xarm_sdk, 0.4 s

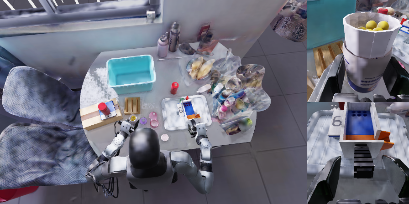R 206 -286 76, 86 11 -50, 12 -99 -1, 60. L 259 76 124, 81 -54 -22, -55 -83 0, 46. Camera -21 -20 1068, 37 -2 -93, -8 -100 -1
right.set_servo_cartesian([205.8, -286.4, 75.7, -178.7, -59.9, 5.6])
right.set_gripper_position(624)
left.set_servo_cartesian([258.6, 75.7, 123.7, 179.0, -77.1, -32.5])
left.set_gripper_position(474)

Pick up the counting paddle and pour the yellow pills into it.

right.set_servo_cartesian([215.1, -283.4, 70.0, -179.9, -60.1, 6.7])
right.set_gripper_position(626)
left.set_servo_cartesian([258.8, 75.8, 123.7, 179.0, -77.1, -32.5])
left.set_gripper_position(0)
